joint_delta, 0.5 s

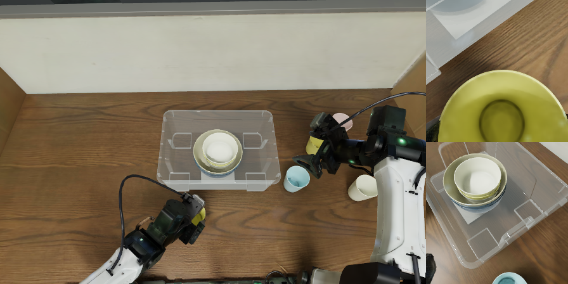R joints -19 85 87 -71 -47 -64, 334 -238 287, 47 60 -65, 79 -61 0, 92. L joints -40 60 22 -9 1 1, 214 70 75, 51 -44 -75, -65 -76 0, 76. Camera 21 20 883, 49 -2 -87, -3 -100 1

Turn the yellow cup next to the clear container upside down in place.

R500500499500500500501 L500443575405500500496
